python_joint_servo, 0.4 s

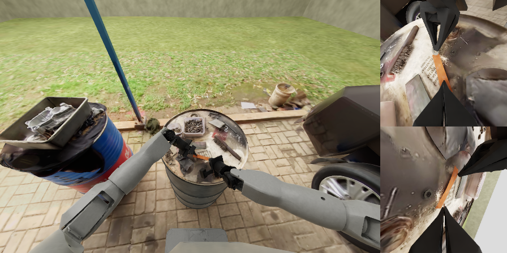R joints -29 -49 74 114 38 -39 24, 483 -64 28, 69 31 -66, 60 27 75, 2. L joints 26 30 -44 -82 -8 -18 74, 521 26 22, -21 -72 -67, -79 52 -32, 0. Torso joints -162. Base. Head 0 50. Camera 159 59 720, 64 0 -77, 0 -100 0
right.servo_j([-0.498, -0.856, 1.285, 1.981, 0.666, -0.688, 0.418])
right.gripper.move(0.002)
left.servo_j([0.461, 0.526, -0.761, -1.434, -0.141, -0.314, 1.286])
left.gripper.move(0.000)
torso.move(-0.162)
base.move(0.000, 0.000, 0.000)
head.move(0.000, 0.874)

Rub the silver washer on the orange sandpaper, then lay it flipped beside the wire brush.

right.servo_j([-0.448, -0.839, 1.240, 1.961, 0.698, -0.663, 0.416])
right.gripper.move(0.000)
left.servo_j([0.460, 0.519, -0.765, -1.413, -0.148, -0.333, 1.276])
base.move(0.000, 0.000, 0.001)
